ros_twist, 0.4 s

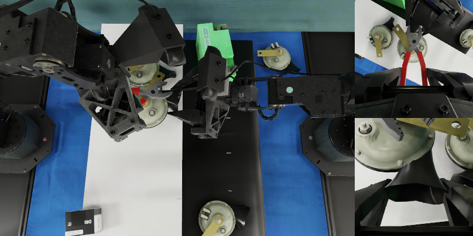R 31 6 269, 10 86 -50, 99 -11 0, 48. L -8 90 382, 7 -13 -99, -88 -47 0, 46. Camera -166 -4 811, 28 0 -96, 1 -100 0

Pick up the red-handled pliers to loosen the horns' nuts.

right_twist: {linear: {x: 0.000, y: 0.000, z: 0.000}, angular: {x: 0.00, y: 0.00, z: 0.00}}
right_gripper: {position: 0.004}
left_twist: {linear: {x: -0.001, y: 0.001, z: 0.002}, angular: {x: -0.01, y: -0.01, z: -0.01}}
left_gripper: {position: 0.044}
